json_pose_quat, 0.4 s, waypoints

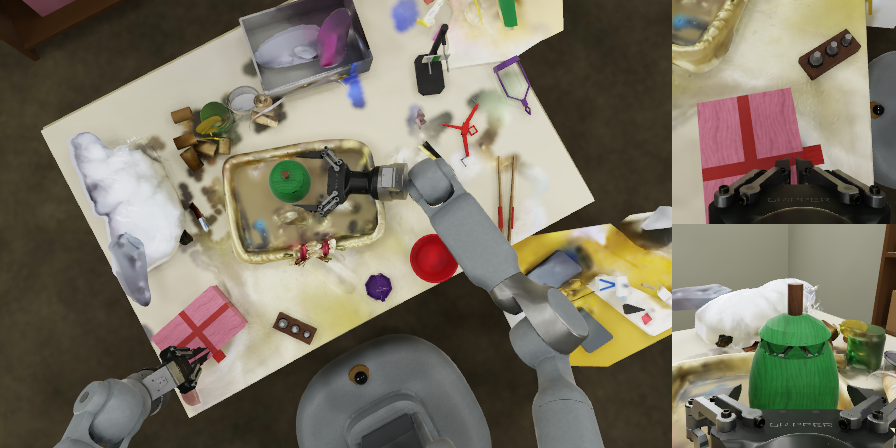R 658 -106 76, 51 82 -27, 85 -53 0, 101. L 427 218 101, 2 -34 -94, -100 -6 0, 7. Camera 469 -108 1263, 5 -3 -100, -47 -88 0
{"right": {"position": [0.658, -0.106, 0.076], "rotation": [0.294, -0.695, -0.388, -0.529], "gripper": 0.101}, "left": {"position": [0.427, 0.218, 0.101], "rotation": [0.120, 0.716, -0.675, 0.128], "gripper": 0.007}}

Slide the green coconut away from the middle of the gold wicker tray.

{"right": {"position": [0.664, -0.093, 0.071], "rotation": [0.293, -0.696, -0.390, -0.527]}, "left": {"position": [0.426, 0.218, 0.101], "rotation": [0.120, 0.717, -0.675, 0.127], "gripper": 0.008}}
